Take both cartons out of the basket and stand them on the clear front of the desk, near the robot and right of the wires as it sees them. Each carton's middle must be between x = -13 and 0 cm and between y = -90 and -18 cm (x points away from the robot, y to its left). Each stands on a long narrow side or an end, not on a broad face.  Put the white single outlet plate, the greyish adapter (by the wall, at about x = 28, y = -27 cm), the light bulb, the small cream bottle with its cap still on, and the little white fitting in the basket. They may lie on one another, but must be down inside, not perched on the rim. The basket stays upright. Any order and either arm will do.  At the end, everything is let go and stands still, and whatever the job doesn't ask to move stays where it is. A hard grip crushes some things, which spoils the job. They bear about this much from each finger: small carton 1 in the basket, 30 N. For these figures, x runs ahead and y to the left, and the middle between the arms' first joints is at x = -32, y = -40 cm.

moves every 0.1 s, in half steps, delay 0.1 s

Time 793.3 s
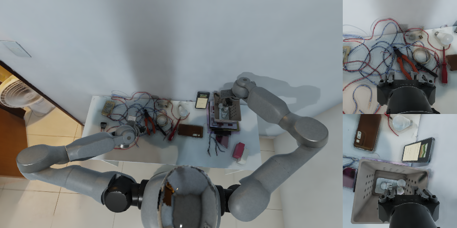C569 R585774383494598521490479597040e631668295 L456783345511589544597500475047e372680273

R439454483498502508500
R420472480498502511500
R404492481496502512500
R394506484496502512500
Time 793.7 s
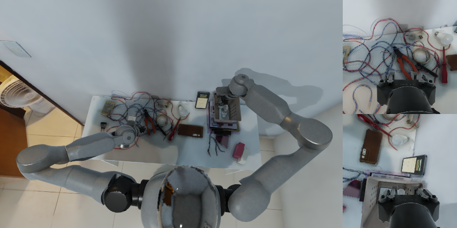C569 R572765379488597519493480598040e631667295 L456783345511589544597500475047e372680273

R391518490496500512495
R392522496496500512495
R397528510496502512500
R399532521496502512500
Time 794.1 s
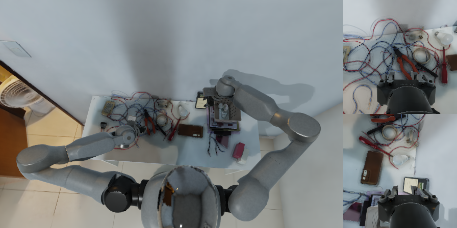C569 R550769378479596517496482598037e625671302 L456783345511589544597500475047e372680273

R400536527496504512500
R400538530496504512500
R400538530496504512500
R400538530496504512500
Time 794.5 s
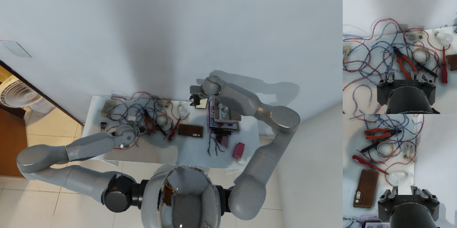C569 R530776383471595514500485599036e614679313 L456783345511589544597500475047e372680273

R402538529496504512500
R403538530496504512500
R409544529496502512500
R418548528498502511500
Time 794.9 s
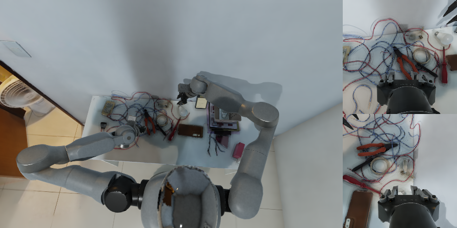C569 R509783388463592512503488599036e601688320 L456783345511589544597500475047e372680273

R436552523497502507500
R447550518499502506500
R464546514
R477544508
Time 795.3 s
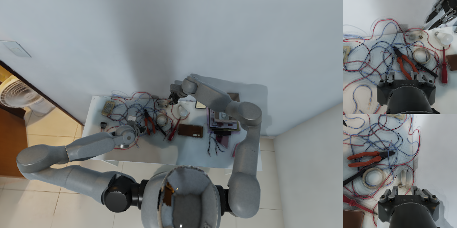C569 R496793392458590511505490599036e590696324 L456783345511589544597500475047e372680273

R492526505
R499512503
R503502505
hold
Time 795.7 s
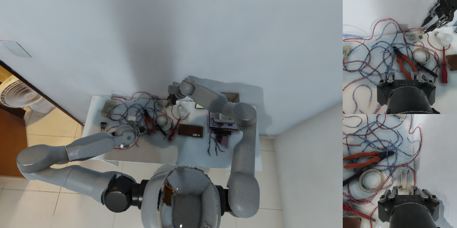C569 R494797393458590511505490599036e587700325 L456783345511589544597500475047e372680273

hold
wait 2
R494512502
R485522503
R478538503
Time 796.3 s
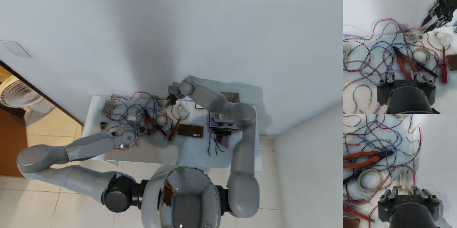C569 R494798393458590512505489599036e586700325 L456783345511589544597500475047e372680273

R477544505
R480544506
R483540507
R489530505
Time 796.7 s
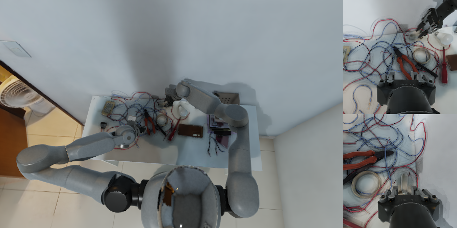C569 R489806394458590512505489599036e579705325 L456783345511589544597500475047e372680273

R492522503
R498510504500500500470
R499504503500500500470
R503500501499502498479
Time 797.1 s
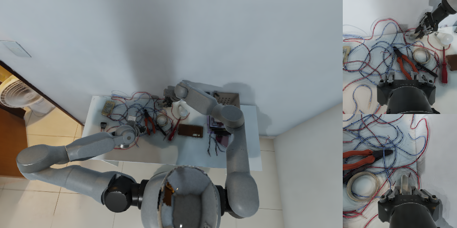C569 R487810395458590512505489599023e576708325 L456783345511589544597500475047e372680273

R502500499499500498490
R500500500500500500490
R500500500500500500490
hold
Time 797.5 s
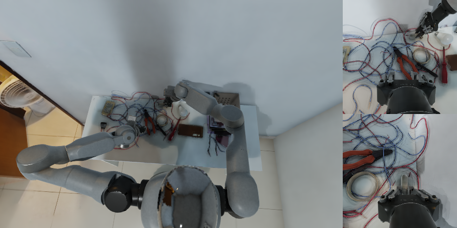C569 R487810395458590512505490599018e576708325 L456783345511589544597500475047e372680273

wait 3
R499496498500500514490
R496492498500500526490
R502492499501502538490
R495488496501502545490
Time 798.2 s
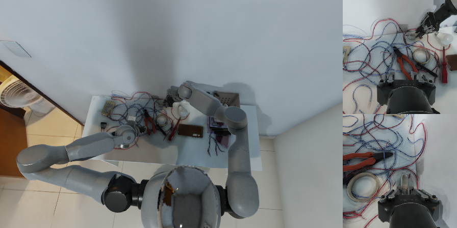C569 R486809394447584512506490599018e581711323 L456783345511589544597500475047e372680273

R492492495500502540490
R488492496501502535490e529556471
R471492493500500522490e507544481
R465496490499502510490
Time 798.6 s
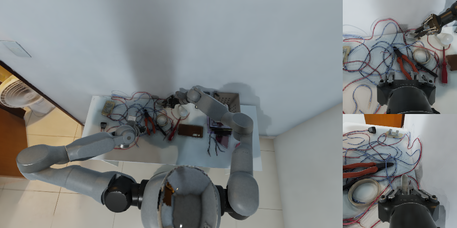C569 R484807393427568513508491599018e589719319 L456783345511589544597500475047e372680273

R452490488
R449490483
R462474489499498498490
R472458494499500496490
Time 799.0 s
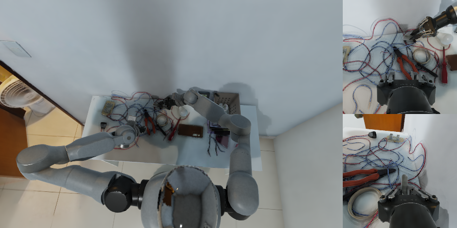C569 R476806391426566513509491599018e587721318 L456783345511589544597500475047e372680273

R487436499500500486490
R498426494500498478490
R505424497501498473490e500442519
R510436493500498471490e490442518
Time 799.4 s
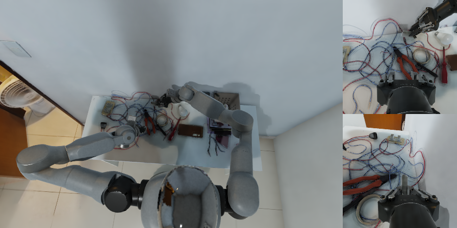C569 R475795390436575512509491599018e587713321 L456783345511589544597500475047e372680273

R498458494502498484490
R494480499
hold
hold
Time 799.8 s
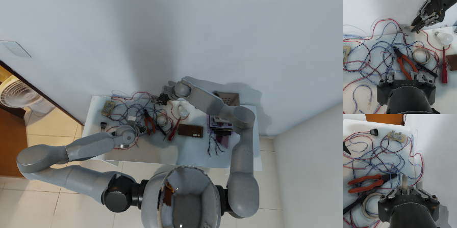C569 R476788389443581512507490599018e587707323 L456783345511589544597500475047e372680273

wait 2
R524492496497508499490
R549484492496518498490
R572474486494524499490
R581468478496526501490
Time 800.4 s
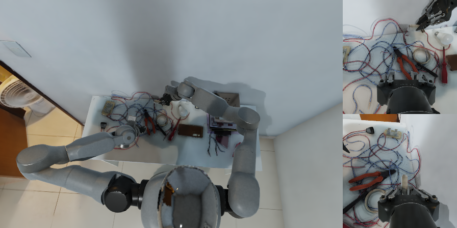C569 R483787389446583516516492598018e593706321 L456783345511589544597500475047e372680273

R593466475494532499490
R600462470494534499490e587396472
R613460476496532493490
R618464476496532493490
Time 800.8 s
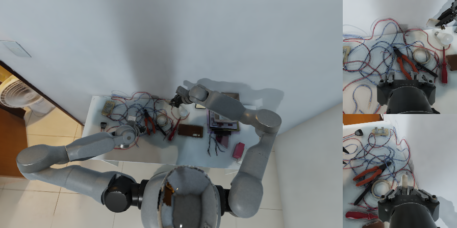C569 R502780384451584524539496592018e610695315 L456783345511589544597500475047e373680273

R612466474494534494490
R611464473493534497490e559414447
R611462475495534496490
R614462478495536496490
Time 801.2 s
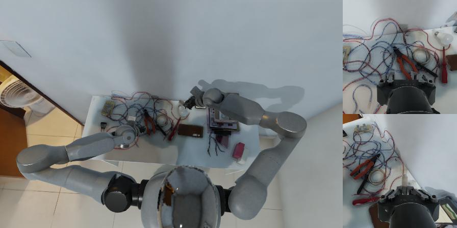C569 R526774379460586531561499579018e624678305 L456783345511589544597500475047e373680273

R610468474493536497490e545438437
R612470477494536494490e539438436
R613476476494536494490
R613480476493536497490
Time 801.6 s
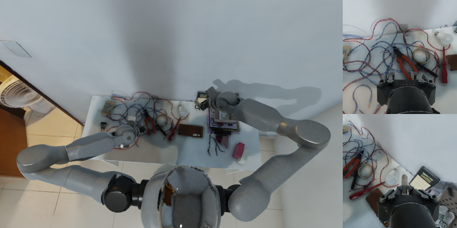C569 R548768374472589536580501560018e633668292 L456783345511589544597500475047e373680273

R615486475493538497490e534470432
R616488477495538496490e529472435
R607496480495534496490
R596506483494532499490
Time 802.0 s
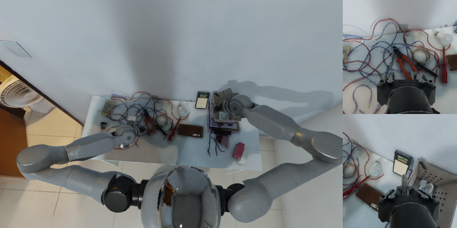C569 R572766369484591537593501537018e640663280 L456783345511589544597500475047e373680273

R573526488494526499490
R555542493496520498490e498490497
R528564503499512498490e485490524
R513578508
